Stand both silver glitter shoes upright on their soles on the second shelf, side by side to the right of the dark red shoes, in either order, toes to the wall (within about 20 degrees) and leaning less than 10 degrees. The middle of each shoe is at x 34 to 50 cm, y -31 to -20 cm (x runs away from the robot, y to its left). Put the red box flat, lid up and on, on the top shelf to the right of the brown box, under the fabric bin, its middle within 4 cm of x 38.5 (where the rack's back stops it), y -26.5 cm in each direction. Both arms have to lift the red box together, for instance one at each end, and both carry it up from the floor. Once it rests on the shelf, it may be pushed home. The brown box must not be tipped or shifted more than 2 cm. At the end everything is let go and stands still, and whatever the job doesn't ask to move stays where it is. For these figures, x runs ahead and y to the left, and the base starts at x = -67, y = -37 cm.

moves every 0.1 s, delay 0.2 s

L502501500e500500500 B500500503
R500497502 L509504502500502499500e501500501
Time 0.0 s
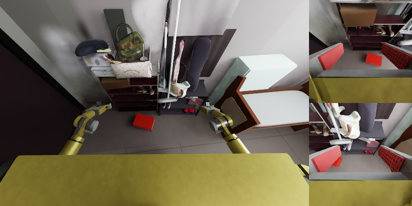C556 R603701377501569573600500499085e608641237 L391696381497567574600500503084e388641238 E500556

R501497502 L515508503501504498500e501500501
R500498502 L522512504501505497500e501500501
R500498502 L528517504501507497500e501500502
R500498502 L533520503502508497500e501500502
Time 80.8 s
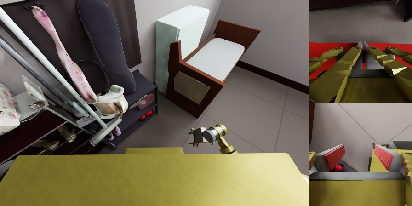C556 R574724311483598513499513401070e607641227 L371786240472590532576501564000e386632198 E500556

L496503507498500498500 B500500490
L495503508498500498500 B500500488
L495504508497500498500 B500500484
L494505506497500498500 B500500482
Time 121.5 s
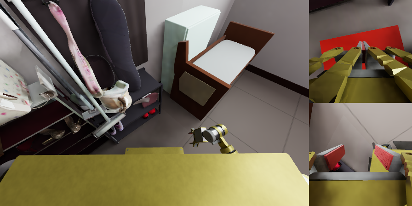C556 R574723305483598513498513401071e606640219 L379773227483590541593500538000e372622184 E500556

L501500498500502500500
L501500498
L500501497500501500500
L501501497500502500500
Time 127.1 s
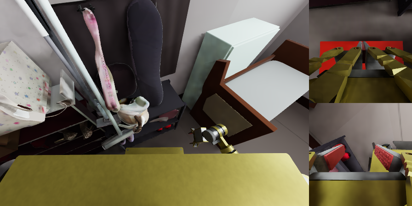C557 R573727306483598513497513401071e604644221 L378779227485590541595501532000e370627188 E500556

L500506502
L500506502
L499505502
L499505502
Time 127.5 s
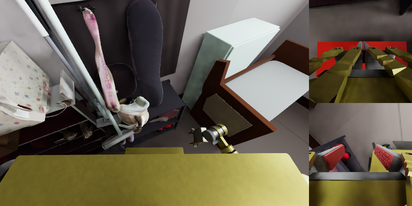C557 R573727306483598513497513401071e604644221 L378781228485590541595501532000e372629190 E500556

L500505502
L500504501
L500503501
L500503501
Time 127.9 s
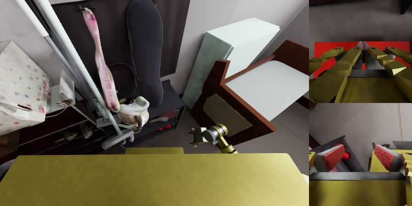C557 R573727306483598513497513401071e604644221 L378783228485590541595501532000e373631192 E500556

L500503501
L500503501
L500503501
L500502501
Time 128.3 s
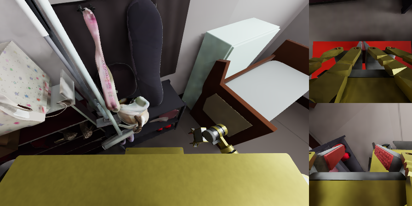C557 R573727306483598513497513401071e604644221 L378785229485590541595501532000e374632193 E500556

L500502501
L499503501
L500503501
L500502501
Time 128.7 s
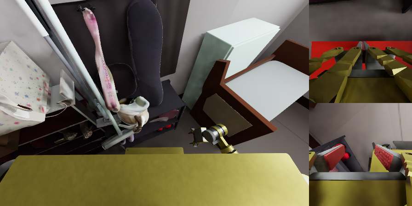C557 R573727306483598513497513401071e604644221 L377785229485590541595501532000e374632194 E500556

L500502501
L500503501499500500500
L500503501
L500502501
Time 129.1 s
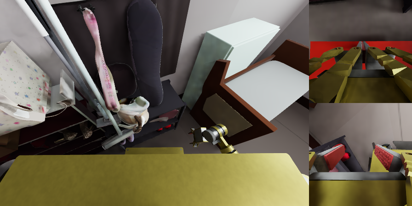C557 R573727306483598513497513401071e604644221 L378786229485590540595501532000e375633195 E500556

hold
hold
hold
hold
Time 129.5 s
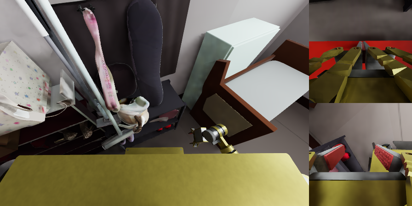C557 R573727306483598513497513401071e604644221 L378787229485590540595501532000e375634196 E500556

L499502502
L499504504
L500504503
L500503501
hold
L500501500
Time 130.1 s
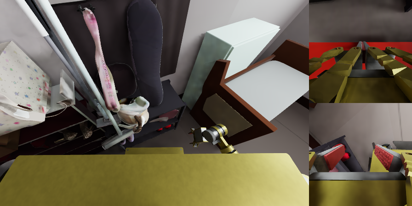C557 R573727306483598513497513401071e604644221 L377788230485590540595501532000e376634197 E500556

L500501500
L500502500
hold
hold
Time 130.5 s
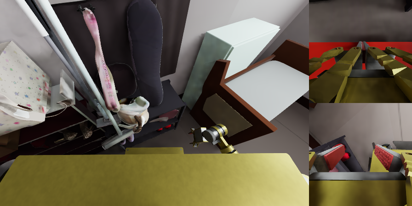C557 R573727306483598513497513401071e604644221 L377788230485590540595501532000e376635198 E500556

L500501501
L499500502
L499500503
L499500504
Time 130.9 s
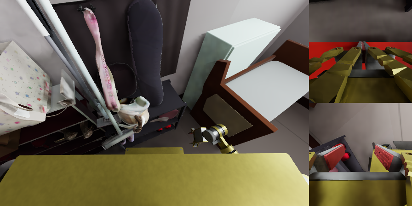C557 R573727306483598513497513401071e604644221 L377788231485590540595501532000e376635198 E500556

L498500504
L498500505
L499500503
L499501503
